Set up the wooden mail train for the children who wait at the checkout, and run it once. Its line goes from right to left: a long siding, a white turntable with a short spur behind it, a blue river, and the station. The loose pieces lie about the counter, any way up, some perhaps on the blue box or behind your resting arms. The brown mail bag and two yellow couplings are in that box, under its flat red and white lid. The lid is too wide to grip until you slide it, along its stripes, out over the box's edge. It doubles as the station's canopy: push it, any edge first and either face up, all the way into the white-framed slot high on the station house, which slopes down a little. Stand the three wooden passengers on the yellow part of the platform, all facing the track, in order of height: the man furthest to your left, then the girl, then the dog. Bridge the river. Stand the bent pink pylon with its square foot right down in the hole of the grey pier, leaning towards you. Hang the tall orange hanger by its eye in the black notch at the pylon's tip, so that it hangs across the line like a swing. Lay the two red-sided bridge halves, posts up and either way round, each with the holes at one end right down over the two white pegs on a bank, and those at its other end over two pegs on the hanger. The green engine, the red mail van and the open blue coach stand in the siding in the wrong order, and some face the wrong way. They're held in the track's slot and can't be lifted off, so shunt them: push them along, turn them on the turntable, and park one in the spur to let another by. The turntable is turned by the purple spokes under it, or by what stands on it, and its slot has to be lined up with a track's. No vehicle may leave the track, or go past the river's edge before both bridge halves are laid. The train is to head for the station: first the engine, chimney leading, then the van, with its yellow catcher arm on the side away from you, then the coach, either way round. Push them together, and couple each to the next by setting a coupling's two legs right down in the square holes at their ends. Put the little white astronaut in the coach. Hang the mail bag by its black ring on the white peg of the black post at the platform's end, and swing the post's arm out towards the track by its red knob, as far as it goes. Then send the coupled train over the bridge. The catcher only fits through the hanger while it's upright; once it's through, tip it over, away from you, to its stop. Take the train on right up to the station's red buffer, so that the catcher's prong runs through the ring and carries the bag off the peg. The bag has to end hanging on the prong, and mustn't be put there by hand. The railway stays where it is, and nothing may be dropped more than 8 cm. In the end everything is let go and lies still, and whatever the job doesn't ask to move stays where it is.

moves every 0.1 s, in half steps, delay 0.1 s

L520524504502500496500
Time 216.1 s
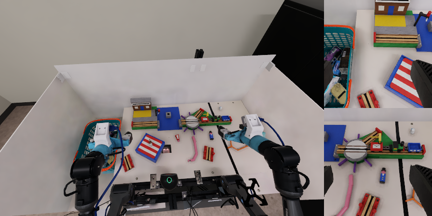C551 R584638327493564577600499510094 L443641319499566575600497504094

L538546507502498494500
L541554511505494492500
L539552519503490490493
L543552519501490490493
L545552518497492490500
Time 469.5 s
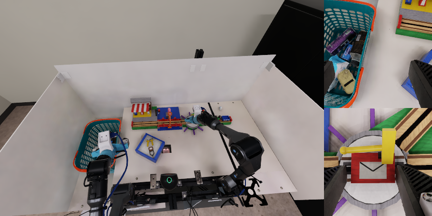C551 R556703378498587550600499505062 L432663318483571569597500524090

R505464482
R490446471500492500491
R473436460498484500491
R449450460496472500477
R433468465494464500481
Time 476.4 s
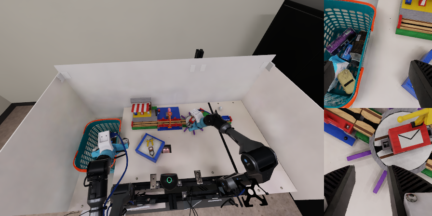C551 R553694364477590536581498558049 L432663318483571569597500524090

R527466544504470502516
R523494536504476504506
R516510529502482504500
R512512525500486504500
R508508521500488504500
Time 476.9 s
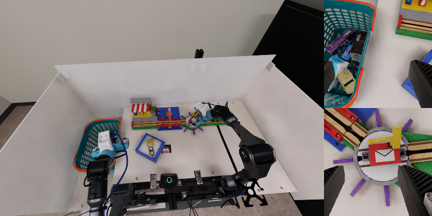C551 R558690372469588535572498569065 L432663318483571569597500524090

R507506517502490504500
R505506514502492504500
R505506516502492504500
R505506518500492504500
R503504516500494504500
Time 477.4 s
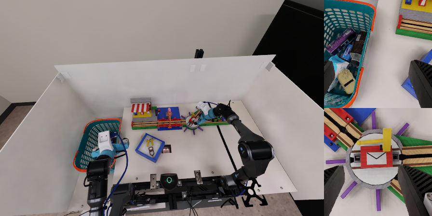C551 R560691375465587535569498573065 L432663318483571569597500524090

R499504508
R496502504
R496502502
R496502502
R496502502
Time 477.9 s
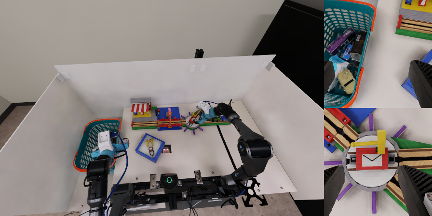C551 R561692376464586535568499574065 L432663318483571569597500524090

R496502500
hold
hold
hold
R489524511
R476548520
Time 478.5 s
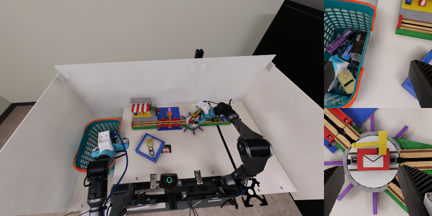C551 R560693376463587533567500574065 L432663318483571569597500524090

R476550524
R478542520
R485534515
R487532513
R491524509
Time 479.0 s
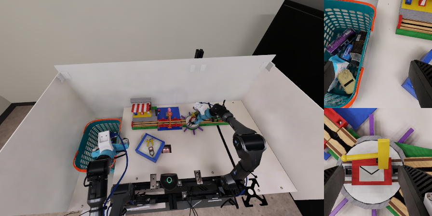C551 R556701380463587533567501574065 L432663318483571569597500524090

R494514504
R496508500
R498506500
R507504509
R517502517
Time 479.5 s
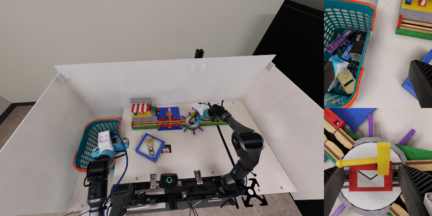C551 R556702381463587533567501574065 L432663318483571569597500524090

R531500535
R544496548
R550496552502500498494
R548496548502500498494
R536498533
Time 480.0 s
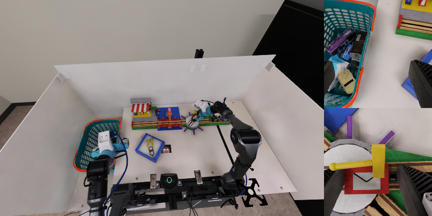C551 R563703390463586535567499574060 L432663318483571569597500524090

R530498526
R526498524
R526498522
R523498518
R519498514
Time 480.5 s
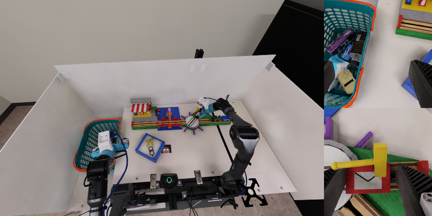C551 R568703395463586535567499574060 L432663318483571569597500524090

R517498513
R515498511
R517496511
R517498511
R515498509
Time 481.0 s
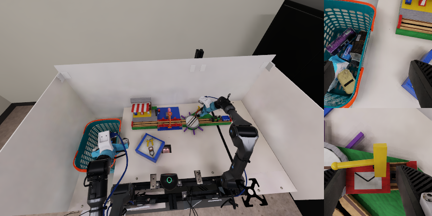C551 R570702398463586534567500574060 L432663318483571569597500524090

R512498505
R508498501
R506500500
R506500500
R506500500
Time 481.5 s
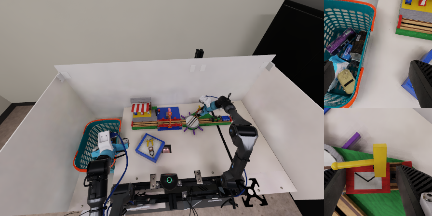C551 R571702399463586534567500574060 L432663318483571569597500524090

R506500498
R504500498
hold
hold
hold
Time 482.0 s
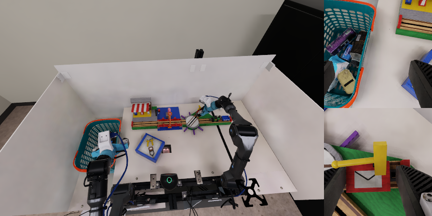C551 R572702398463587534567499574060 L432663318483571569597500524090

hold
R496496496
R493494491
R503478486
R514462481
R518454469498512502500
R523456460498524502500
R513476457496538502491
R507496460496544502491
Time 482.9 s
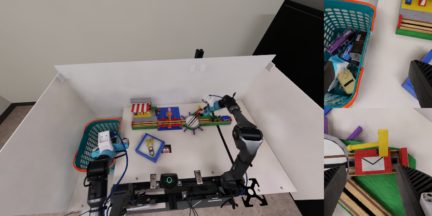C551 R575696393466587535572500570058 L432663318483571569597500524090

R505506468498550502488
R500510470500550500492
R502508472500550500488
R504506472502550500491
R506506472502552502488
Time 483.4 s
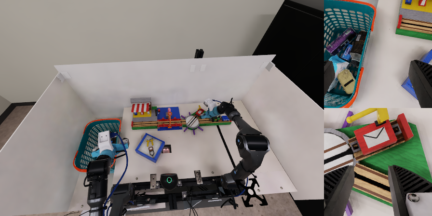C551 R577698384481589541592501539037 L432663318483571569597500524090

R504506472502552502492
R504506472502550502489
R504506472502550500492
R504506470502550500488
R504506470502550500492
